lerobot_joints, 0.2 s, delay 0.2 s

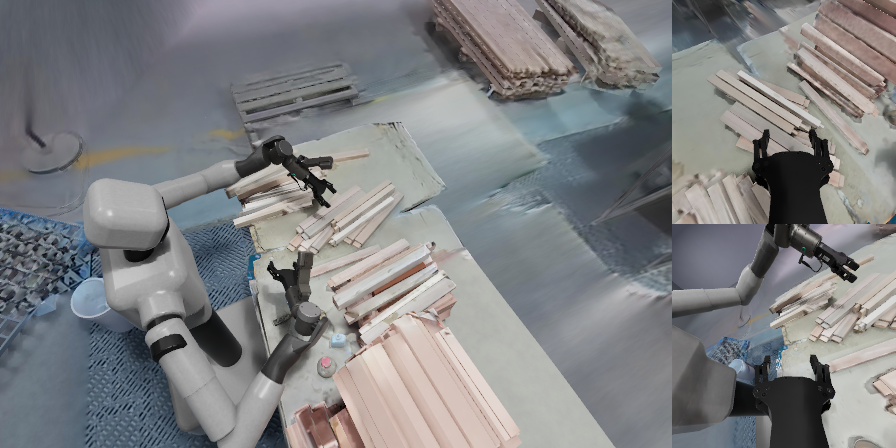R joints 22 59 -21 -115 64 49 48, 337 -76 214, 6 92 -38, 88 -23 -41, 72. L joints -54 31 33 -78 -24 63 -41, 613 137 169, 50 -52 -69, -67 -74 7, 72. Camera 247 -653 1238, 25 51 -82, 89 -45 -1
{"right_j1.pos": 22.0, "right_j2.pos": 58.9, "right_j3.pos": -21.3, "right_j4.pos": -115.4, "right_j5.pos": 64.0, "right_j6.pos": 48.8, "right_j7.pos": 48.0, "right_grip.pos": 100, "left_j1.pos": -53.5, "left_j2.pos": 31.3, "left_j3.pos": 32.6, "left_j4.pos": -78.1, "left_j5.pos": -24.1, "left_j6.pos": 63.3, "left_j7.pos": -40.6, "left_grip.pos": 100}

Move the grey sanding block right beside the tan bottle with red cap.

{"right_j1.pos": 58.7, "right_j2.pos": 52.2, "right_j3.pos": -50.3, "right_j4.pos": -112.5, "right_j5.pos": 34.4, "right_j6.pos": 60.7, "right_j7.pos": 69.8, "right_grip.pos": 100, "left_j1.pos": -68.5, "left_j2.pos": 29.8, "left_j3.pos": 54.0, "left_j4.pos": -73.8, "left_j5.pos": -13.3, "left_j6.pos": 63.6, "left_j7.pos": -47.5, "left_grip.pos": 100}
